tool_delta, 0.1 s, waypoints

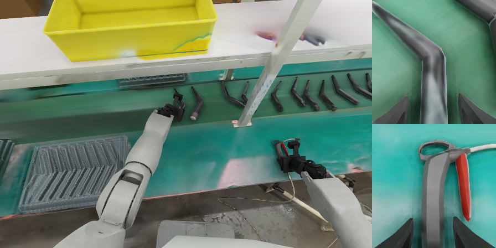R 477 875 290, -7 82 57, 99 0 12, 44. L -44 874 569, 29 74 60, 90 -1 -43, 55. Base. Head 4 60. Camera 894, 0 87 49, 100 0 0

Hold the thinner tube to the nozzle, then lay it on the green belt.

R512490484499500500499 L517509488499499500502 B500500500 E500500
